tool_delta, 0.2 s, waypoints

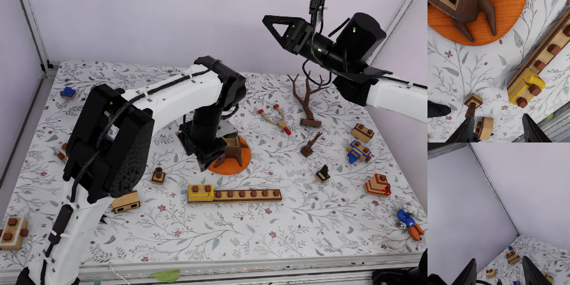R 173 319 621, -89 -14 42, 30 50 81, 53. L 51 591 425, -3 100 -7, 61 -4 -79, 53. Camera 699, 12 77 63, 99 -15 0

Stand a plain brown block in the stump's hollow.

R500500500500500500501 L474479469495502469501
